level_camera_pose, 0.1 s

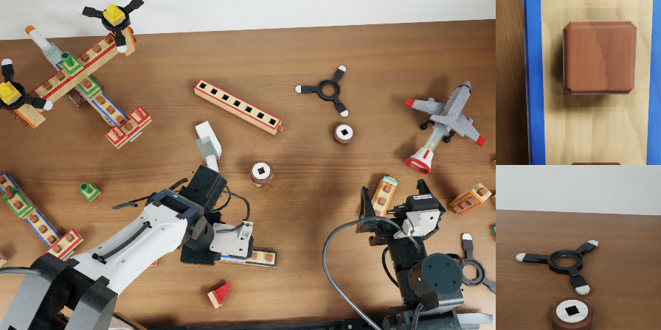R 253 706 226, -11 10 99, 99 0 11, 96. L -75 852 146, 22 97 -6, -11 -4 -99, 32. Camera 893, -1 93 36, 100 1 0
R563676306489510599599500511096 L481713287522597494489496401032

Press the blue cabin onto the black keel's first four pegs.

L476718281515598489490491401000
